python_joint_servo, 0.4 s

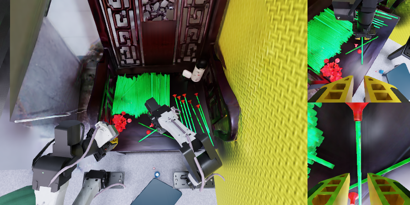R joints 31 104 66 -52 3 88, 273 -68 34, 3 -3 -100, -83 -55 -1, 24. L joints -6 52 71 -77 33 39, 172 121 281, 39 -58 -71, -82 -58 2, 13. Camera 75 -45 906, 36 1 -93, -1 -100 -2
right.servo_j([0.549, 1.807, 1.159, -0.913, 0.050, 1.542])
right.gripper.move(0.024)
left.servo_j([-0.112, 0.903, 1.237, -1.348, 0.575, 0.673])
left.gripper.move(0.013)

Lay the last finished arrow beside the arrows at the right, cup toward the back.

right.servo_j([0.550, 1.834, 1.139, -0.882, 0.029, 1.540])
